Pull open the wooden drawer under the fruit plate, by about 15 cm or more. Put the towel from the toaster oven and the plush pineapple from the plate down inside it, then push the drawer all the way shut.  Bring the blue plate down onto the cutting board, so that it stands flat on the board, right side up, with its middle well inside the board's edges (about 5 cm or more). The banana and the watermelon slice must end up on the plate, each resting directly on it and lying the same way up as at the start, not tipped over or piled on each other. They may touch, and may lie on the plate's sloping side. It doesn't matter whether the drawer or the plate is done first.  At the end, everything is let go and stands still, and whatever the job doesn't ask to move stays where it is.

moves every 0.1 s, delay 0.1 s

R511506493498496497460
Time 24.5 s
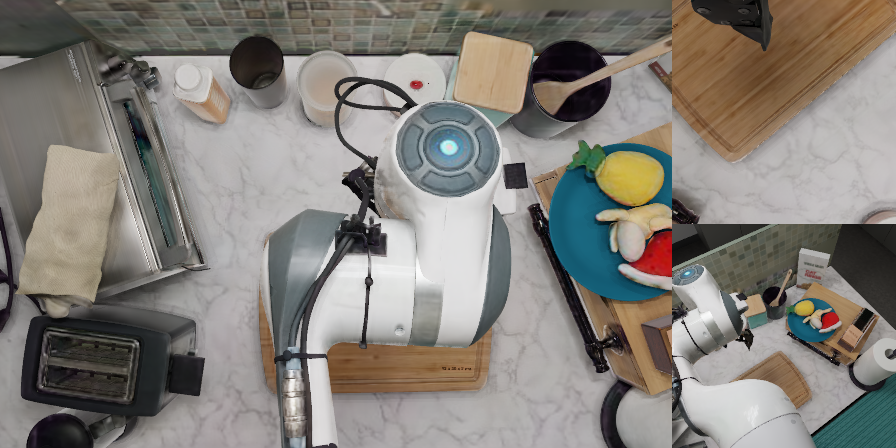C587 R519690260504600496577495436087e510599145

R522513486496492494460
R533518479495488491461
R540521476494486489473
R542521475494486489483
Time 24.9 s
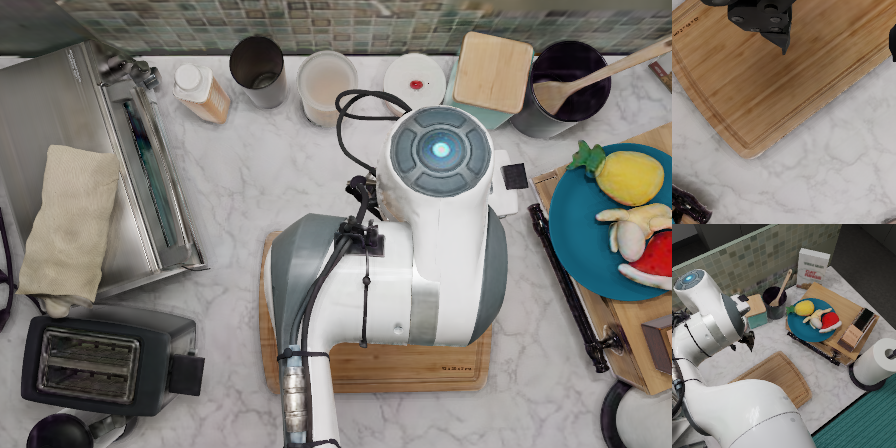C587 R524694256510599493580488441058e510599145

R542519475495485489493
R541518475495485490500
R541517474496484490500
R541517474496484490500
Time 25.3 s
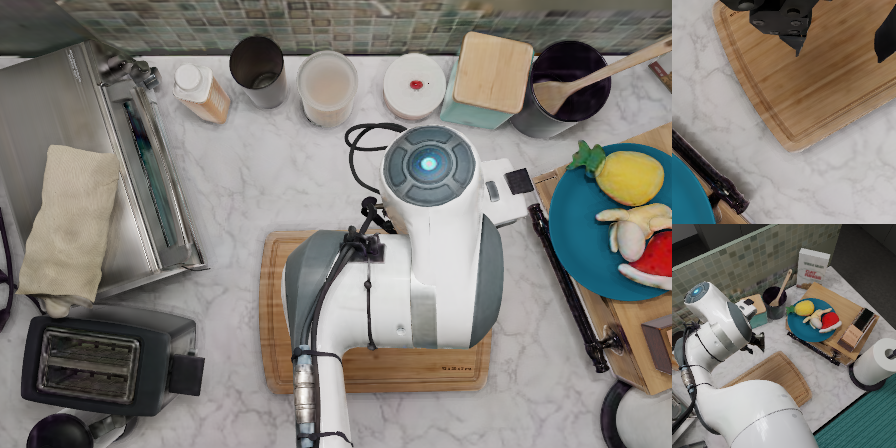C587 R537701248523597487585474455046e510599144

R541517474496484489500
R541517473495484489500
R540517474495484489500
R540517474495484490500
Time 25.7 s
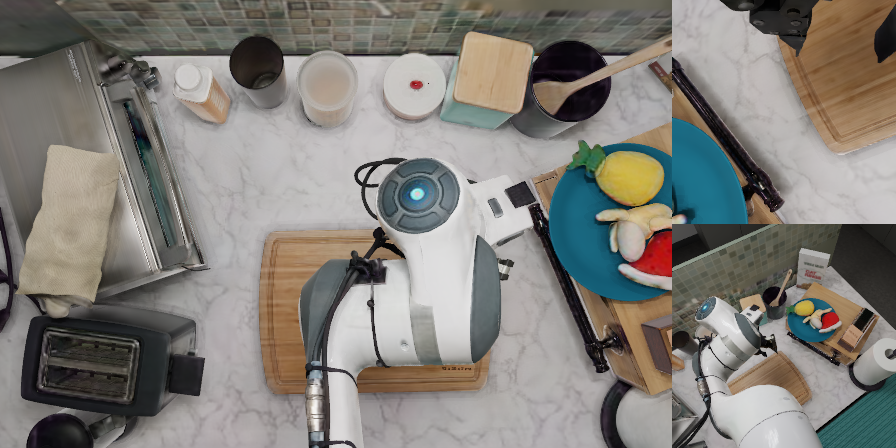C587 R548708241535592485587462469046e511598141

R540517474495484490500
R540517474495484490500
R540517474495484490500
R539517475495484490500
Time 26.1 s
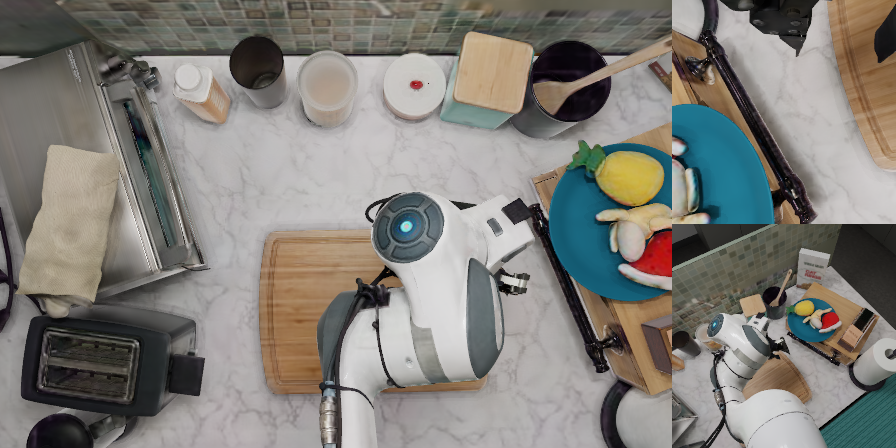C587 R559714234547587485586451484046e511598139

R539517475495484491500
R538517475495483491500
R538516475495483491500
R538516475495484491500
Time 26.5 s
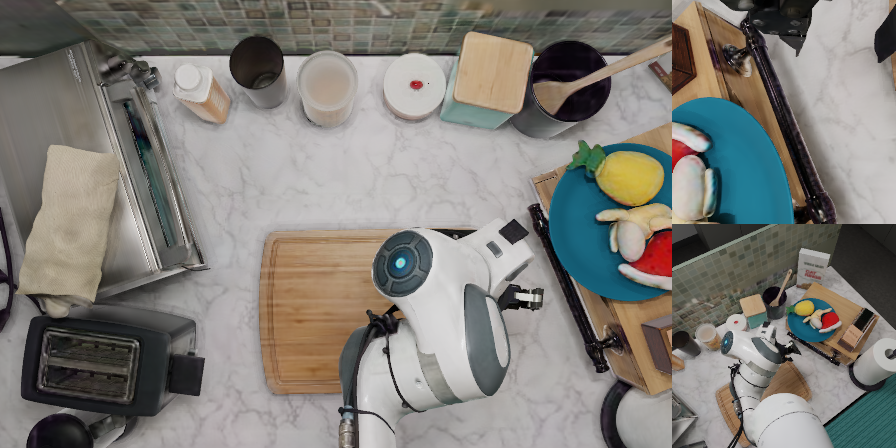C587 R570720228556581487582443497046e512597138

R537516475495484491500
R526510483497488494500
R523510484497490494500
R521508487498491494500
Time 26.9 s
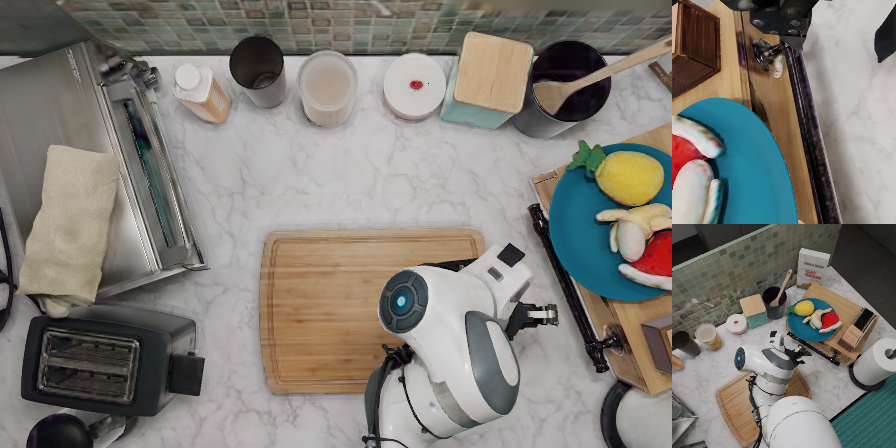C587 R580726220565575490576436513046e513597137

R521507488499491494500
R516506491500493496500
R514506492500494497500
R513504494500495497500
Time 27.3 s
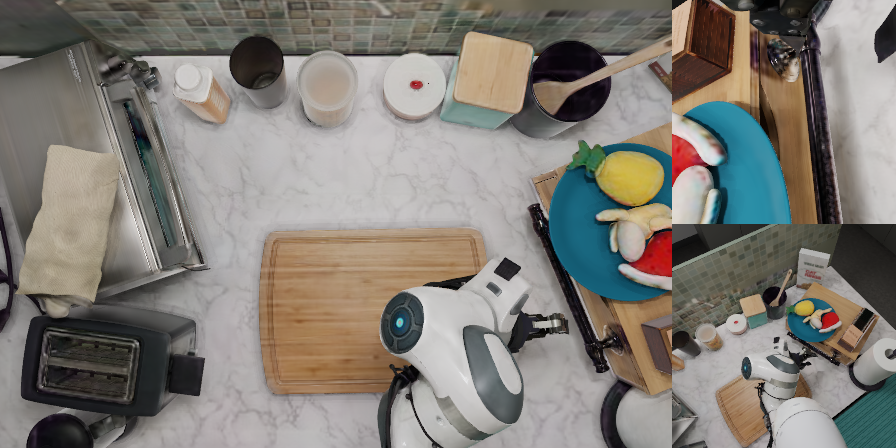C587 R585728217570571492571433521046e514597137

R513504495500495497500
R512504496501496498500
R511505496501496498500
R510505497501496498500
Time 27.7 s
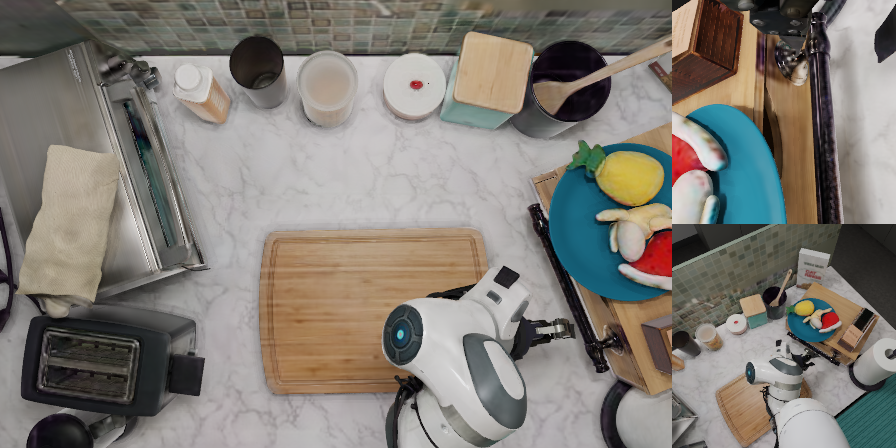C587 R588729215572569494568431525046e514597137

R510505497501496498500
R509506497501497498500
R507505498
R505504500
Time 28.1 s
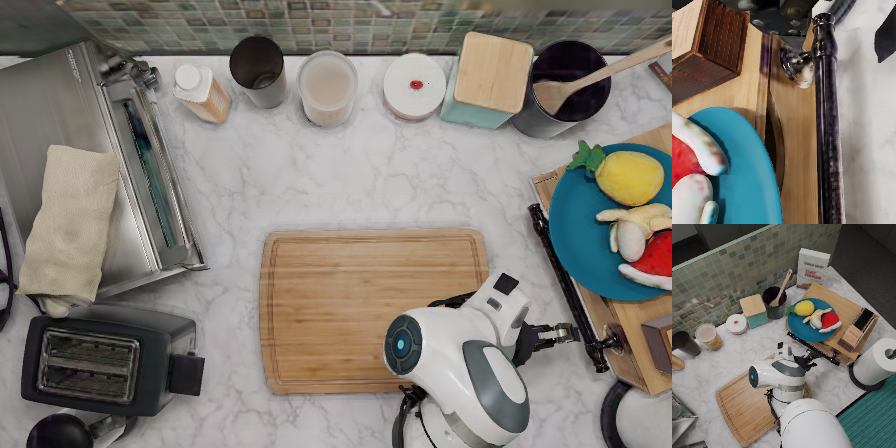C587 R590730214574567495566430527046e514597137

R504503502
R504502503
R504502502
R502501501
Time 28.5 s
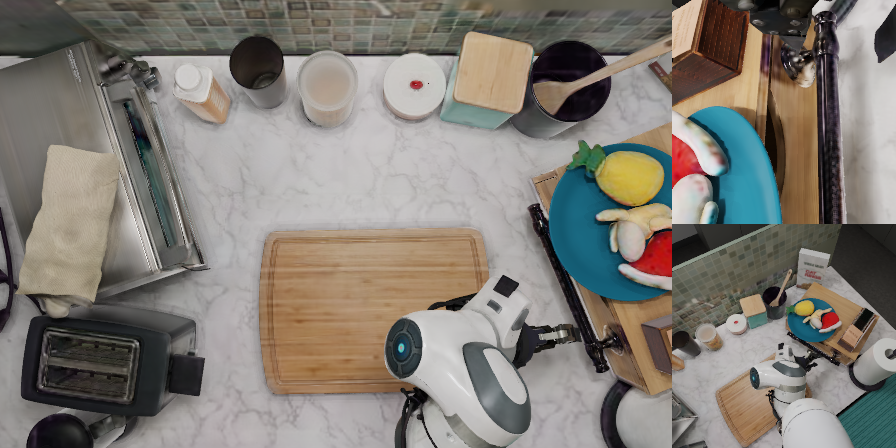C587 R591730214574567497565429527046e515597137

hold
hold
hold
R505507503
R510513505
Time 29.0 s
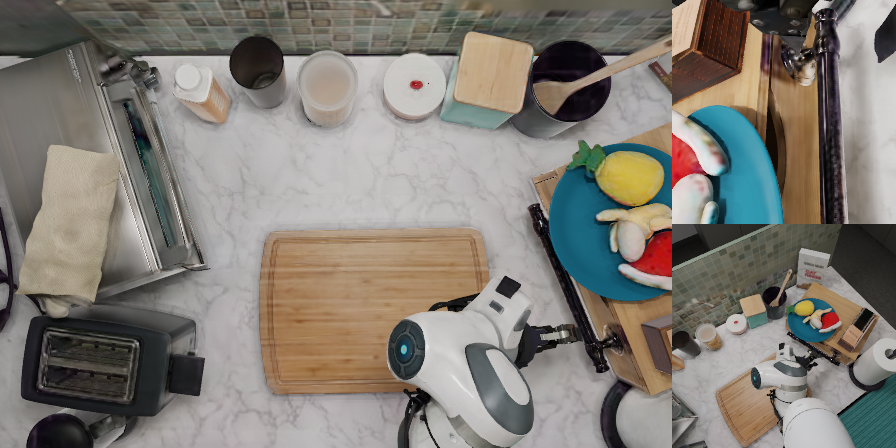C587 R591731214574567497565429526046e515598138

R517522508
R523528512
R529531513
R532532512
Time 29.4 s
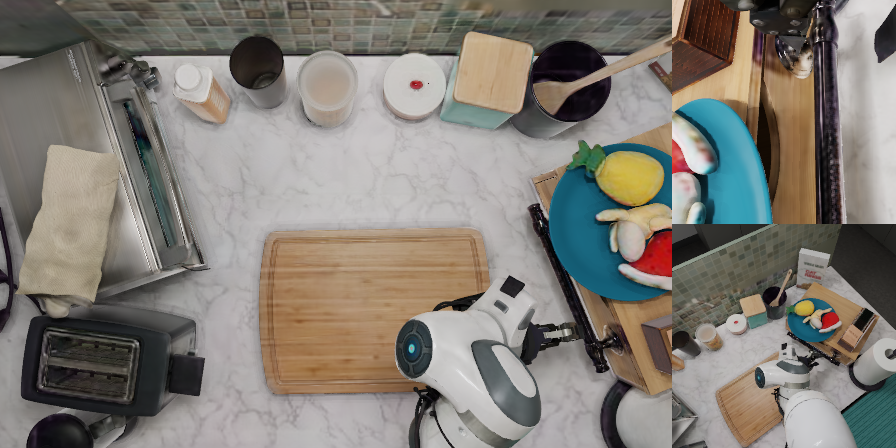C587 R596737215574568498566429526046e518599144

R530528510
R526523509
R521517509
R518513509
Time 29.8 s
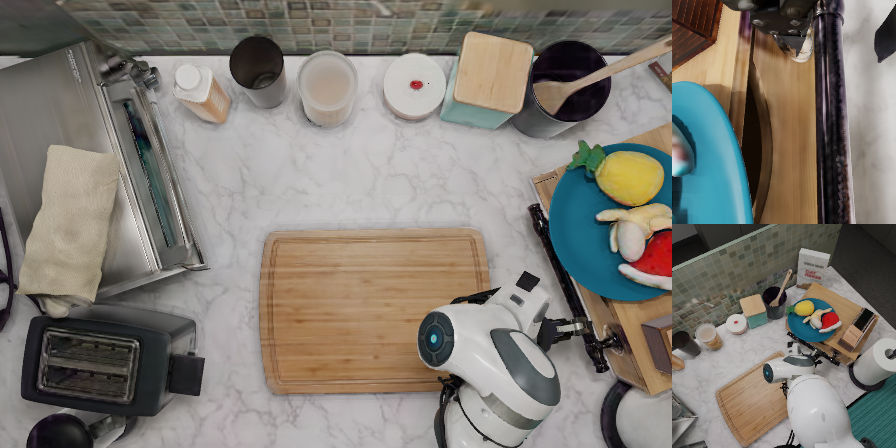C587 R603745215574568497566430527046e521603152

R513508509
R509504508
R506501508500499500460
R504499507500499500460
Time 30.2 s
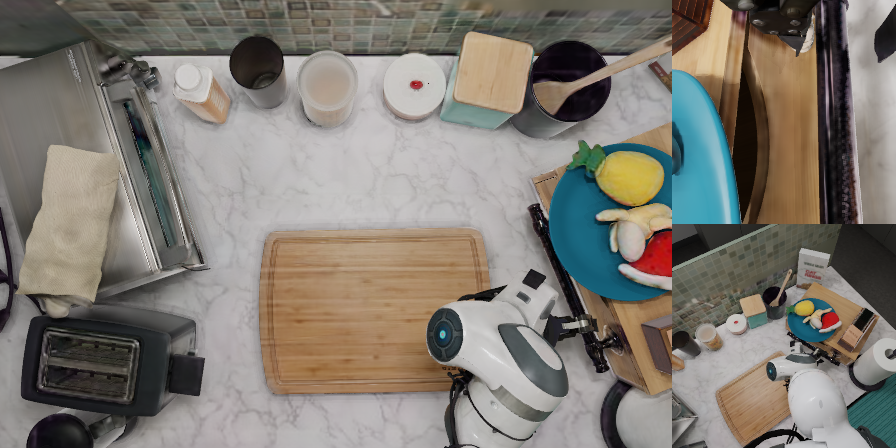C587 R605748215573568496566430527044e523604156

R504498507500499500460
R504498505500500499467
R501500503500500500478
R500501502499500500480
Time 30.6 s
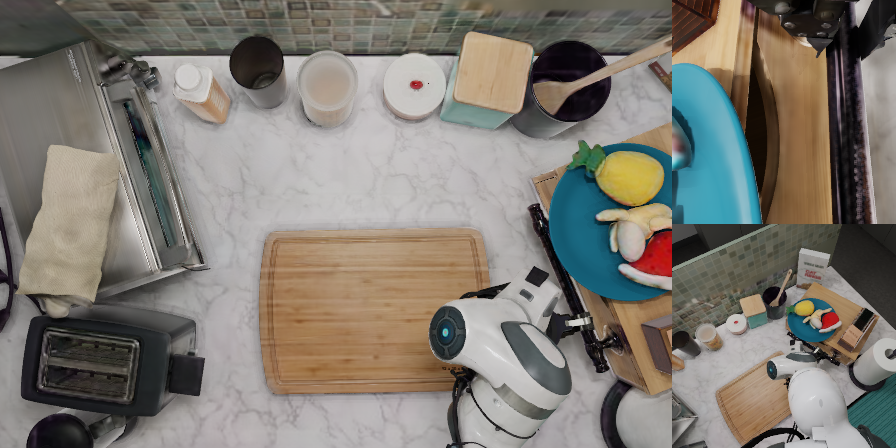C587 R606747217574567497566429526020e523604156

R488501497499500500480
R475501492499500500480
R462501486
R449501481
R439501476
R434501474
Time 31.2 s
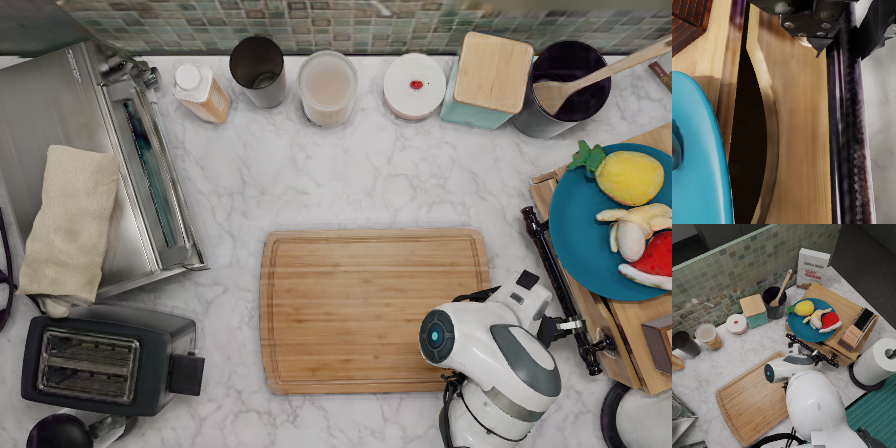C587 R600747214574567497565429527020e521603154

R433501474
R433501474
R434501474
R435501474
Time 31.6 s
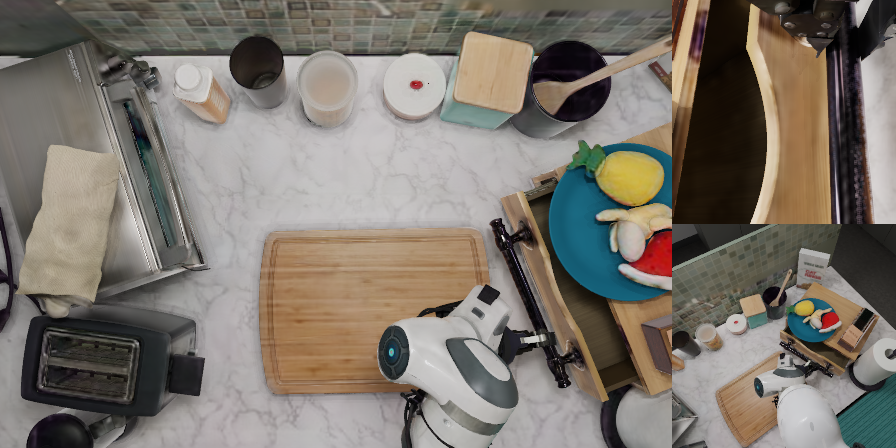C587 R588747209575567497565429527020e517601149

R436500474
R436500474
R437500474
R437500474
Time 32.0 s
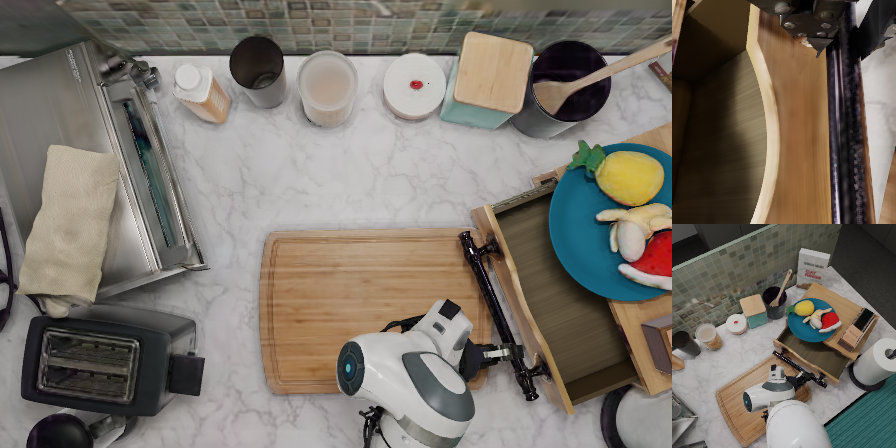C587 R572747203575567497565429527020e513599143

R438500475
R439500475
R441500476
R443500476
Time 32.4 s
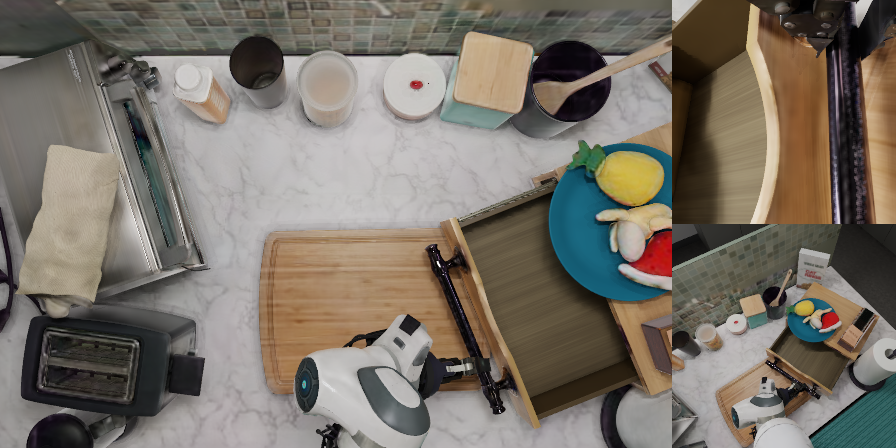C587 R558747198574567496565429527020e509598139

R457500482
R471500487
R482500492500499501526
R487500494500499501526
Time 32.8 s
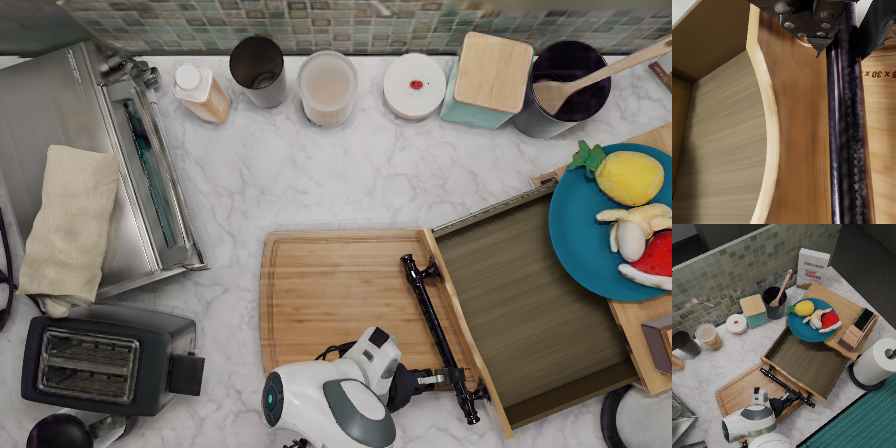C587 R551747195574567497565429527020e507597136

R488500494500499501526
R492498491500500500517
R489491490500501500508
R485484492
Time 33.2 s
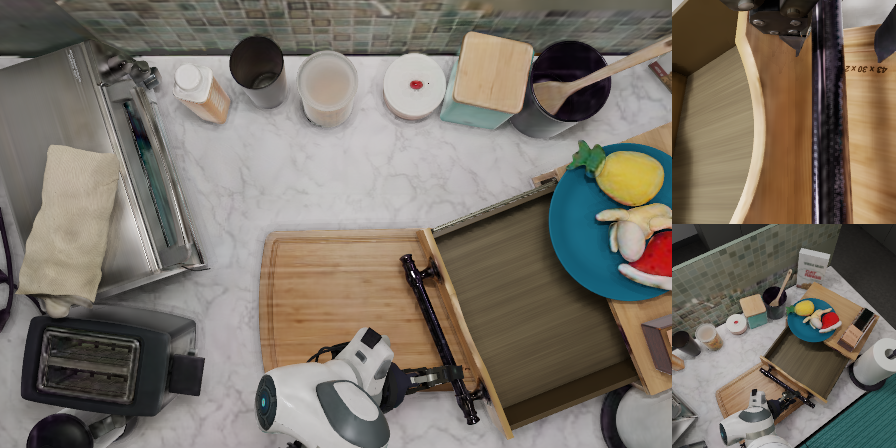C587 R547748195573568498566430527046e506597135

R479470500499501501540
R474459506497500502540
R478449516495499506538
R483443526494499509528
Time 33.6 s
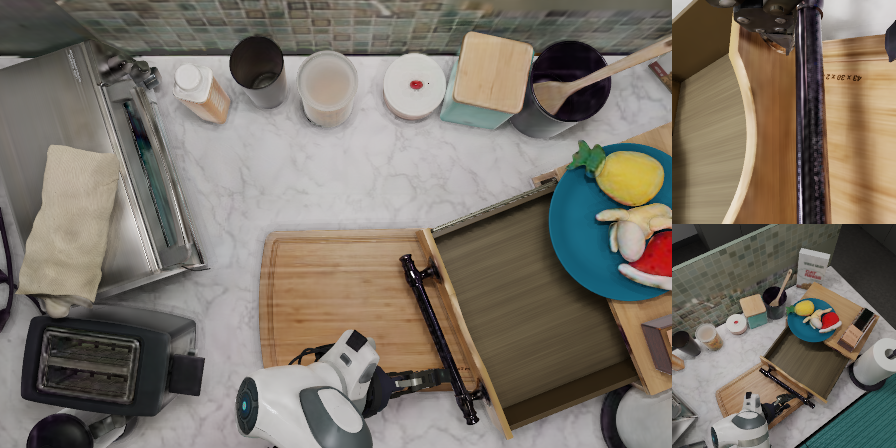C587 R538741196570571497569433526069e506596127

R488441531493499512518
R490442533492499513509
R493450528491500512500
R494458523491500510500
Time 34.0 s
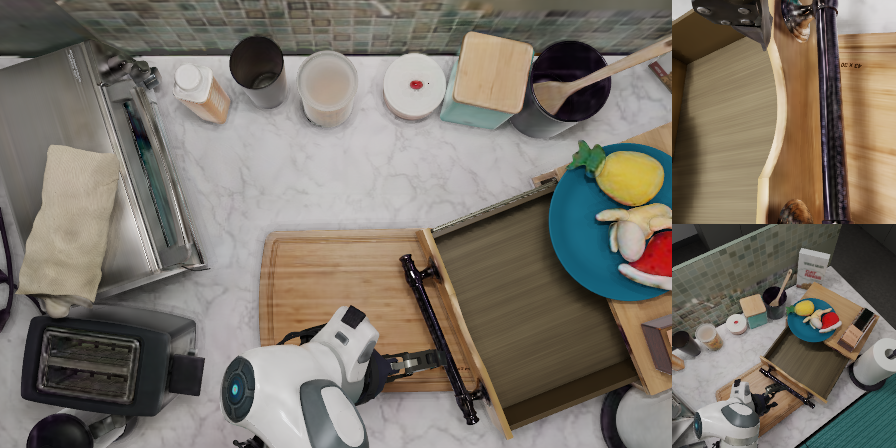C587 R532726207560580495577444529087e507596117

R498473513492500506500
R501485505493500503500
R504494499494500501500
R505497497495500500500
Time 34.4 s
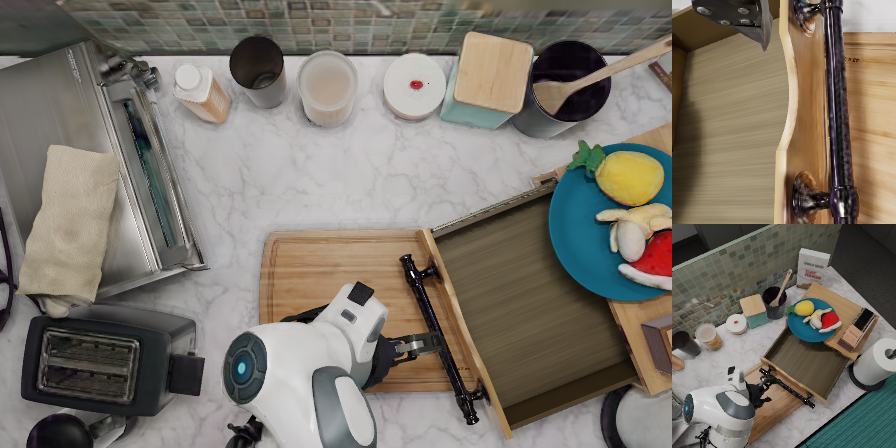C587 R531719211555583493580449531087e508596116

R506498496495500500500
R506498496495501500500
R505498498496501500500
R503498500
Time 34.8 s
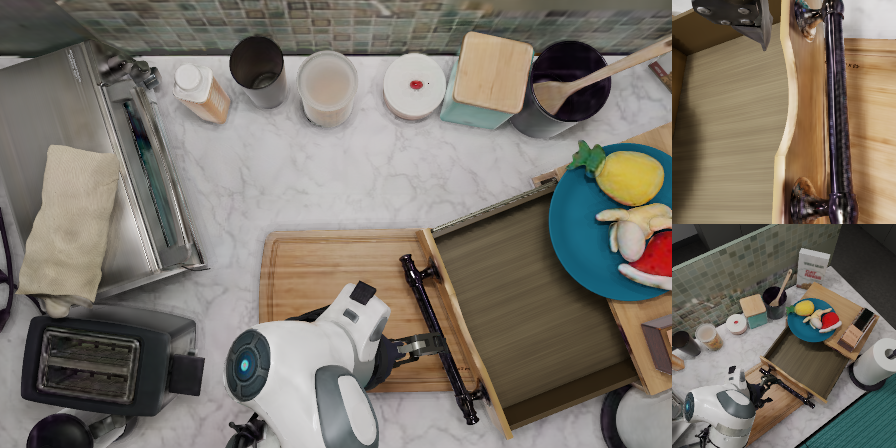C587 R532719209555583491580450532087e509596116

R501499501
hold
hold
hold
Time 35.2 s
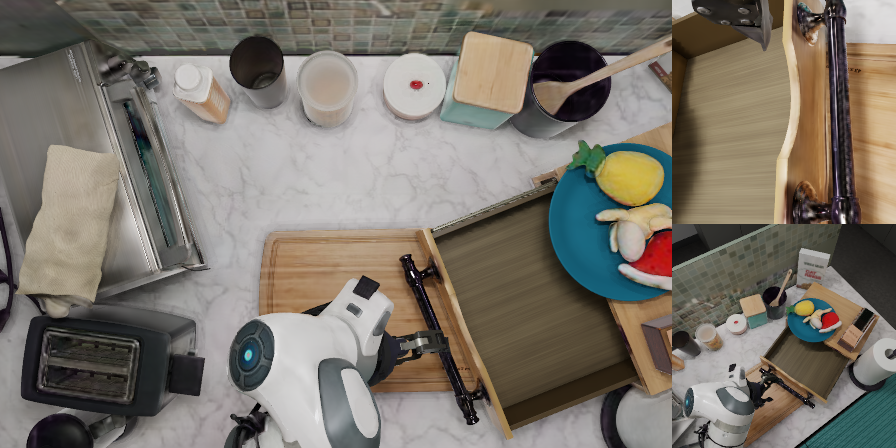C587 R532719210555583489580450533087e509596118

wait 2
R498498502e500500500
R493495509502501500500e499500504
R485491519504503501500e499500510
R476486532506506502500e497499519
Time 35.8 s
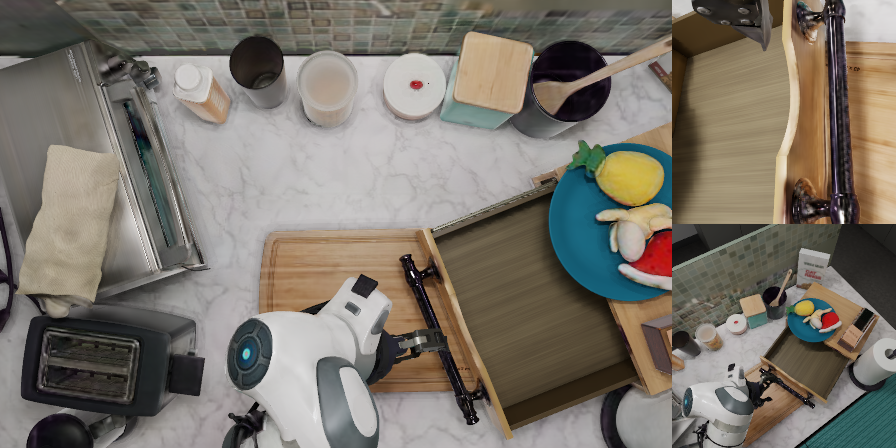C587 R530718212555583490581451533087e508596119

R465482543508508504500e495500528
R455479553509510505500e493500537
R445477561510512505500e490502545
R435476566510514506500e486504552
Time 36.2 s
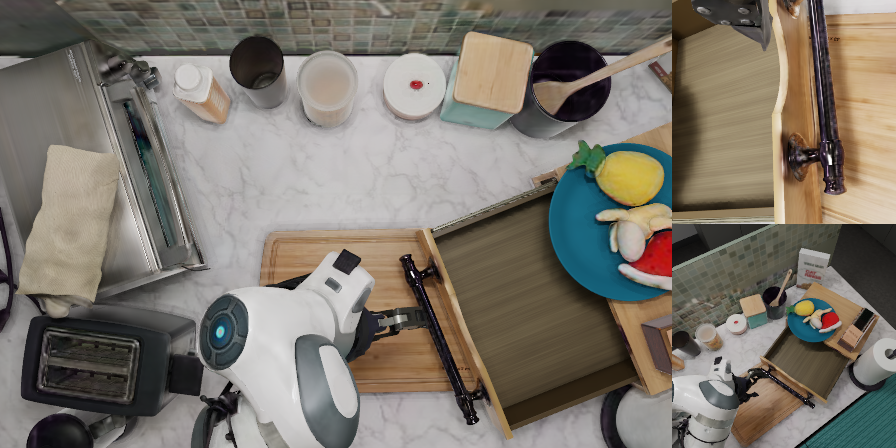C587 R520712222550586494585453525087e508596124

R424475570510515508500e482507557
R415475571510516509500e478510560
R407474569510516510500e474514561
R398475565509516511500e471517561
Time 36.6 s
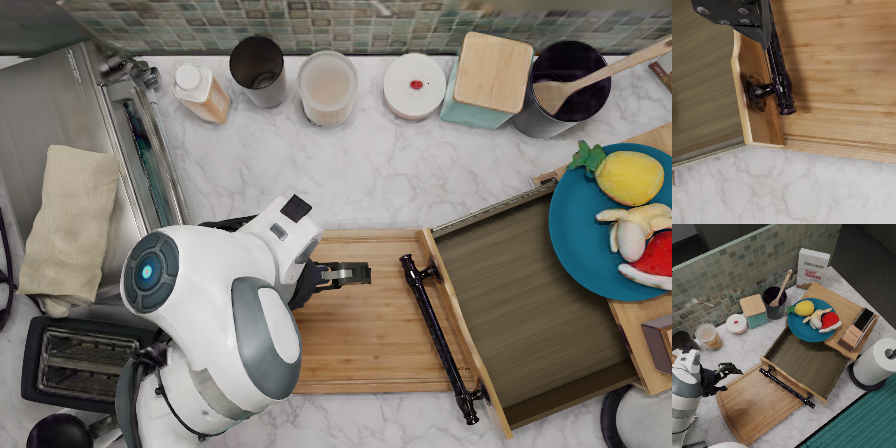C587 R494702243539592498592462507087e503598138

R392475560507516512500e467521559
R389476553506515513500e464525557
R388476547505515513500e461528554
R390477540504514512500e460531550
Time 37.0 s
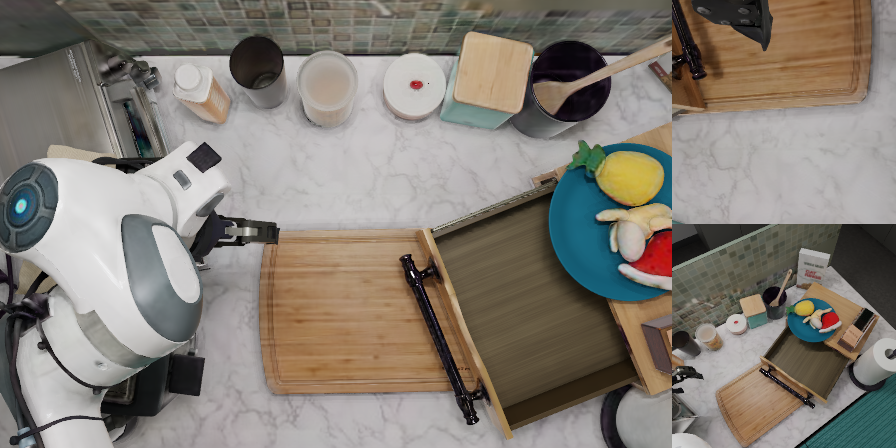C587 R459695257524597501597476493087e494603152

R394479532503513512500e460533546
R399480526502512512500e461534541
R406482519501511511500e463534536
R416483514501510510500e465533531
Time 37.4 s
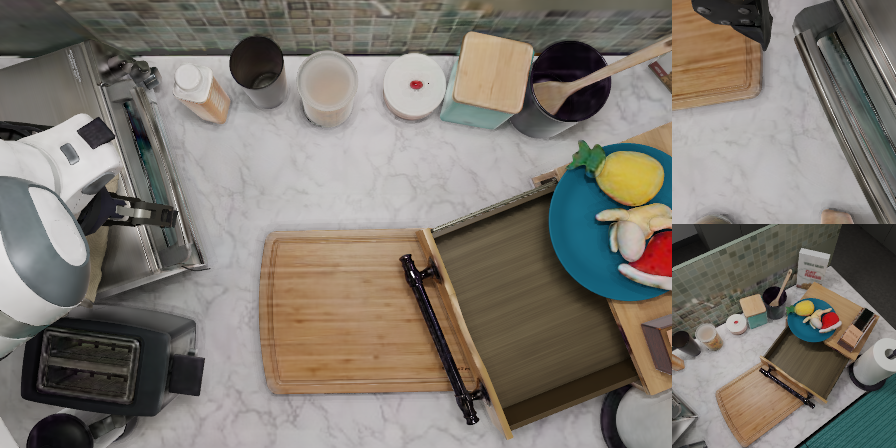C587 R427689261511599501598490484087e484610161

R428485511500509509500e469531527
R441488509500508507500e474528522
R456490509500507506500e479524518
R472493510501506504500e485518514
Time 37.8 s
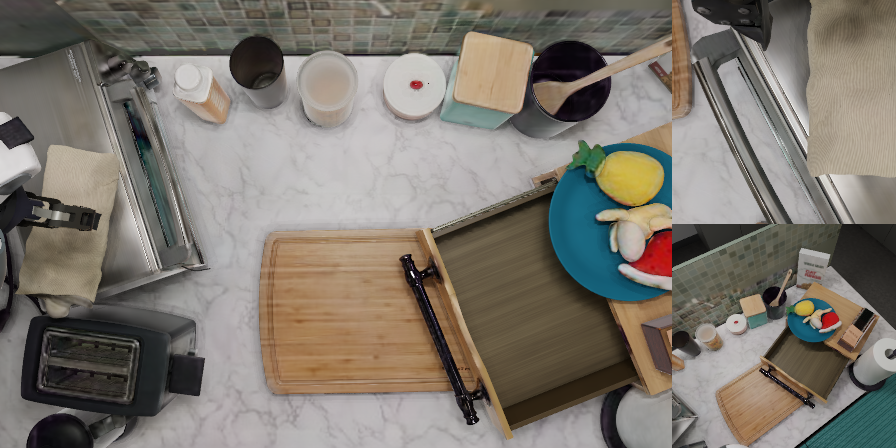C587 R406685260502600499598498480087e477616167

R486495511501505502500e491513510
R496496511501505501500
R501496511501505500500
R503497510501505500500
